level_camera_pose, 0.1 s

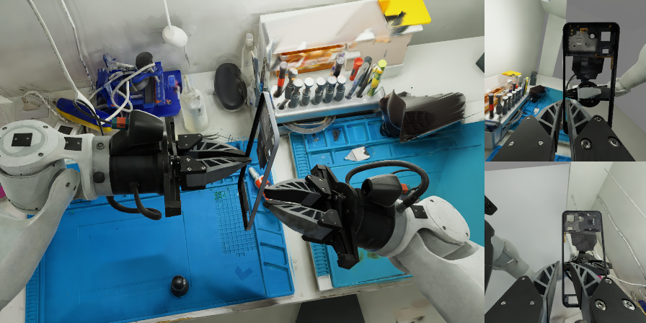R 36 542 181, -86 -51 4, -14 30 94, 17. L -4 567 245, 99 13 10, 14 -29 -95, 4. Camera 851, 0 92 40, 100 0 0
R509636295414449504486530594017 L499642311599513510514471405004

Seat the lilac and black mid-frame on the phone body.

R508634295414449503486530594016 L499642311599513510514471405000
